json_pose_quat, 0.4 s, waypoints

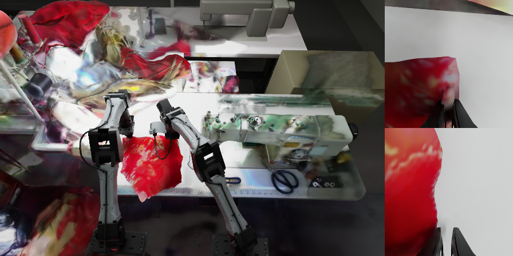R 491 75 24, 30 12 -95, 94 11 31, 11. L 467 277 22, -10 0 -99, 99 11 -10, 9. Camera -120 -45 984, 56 2 -83, 4 -100 1
{"right": {"position": [0.491, 0.075, 0.024], "rotation": [0.074, 0.653, 0.740, 0.145], "gripper": 0.011}, "left": {"position": [0.467, 0.277, 0.022], "rotation": [0.036, -0.667, -0.744, 0.036], "gripper": 0.009}}

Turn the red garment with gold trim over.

{"right": {"position": [0.488, 0.076, 0.009], "rotation": [0.071, 0.651, 0.745, 0.132], "gripper": 0.000}, "left": {"gripper": 0.000}}
